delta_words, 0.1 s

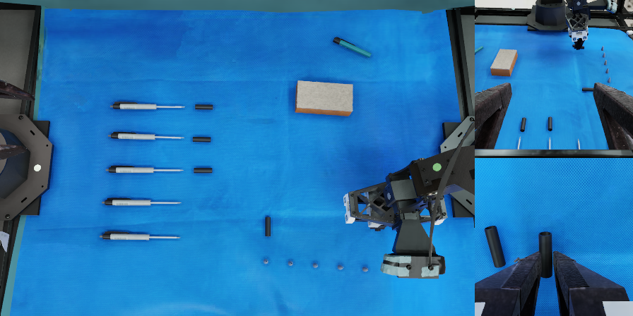R 258 740 67, 1 98 -17, -100 1 2, 8. L -266 479 163, 100 6 -2, -2 -4 -100, 63. Camera 769, 1 97 24, 100 -1 0

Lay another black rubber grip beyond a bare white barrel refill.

R left 4 up 10 near 2 tipleft 1 close 8 L tipaway 0
